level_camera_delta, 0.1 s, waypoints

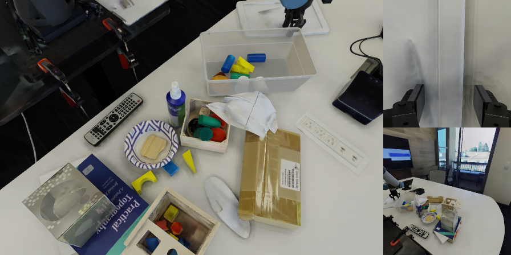R 366 643 747, 0 100 0, 8 0 -100, 44. Camera 670, 1 89 45, 100 -1 0

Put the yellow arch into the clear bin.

R501488500500500500499
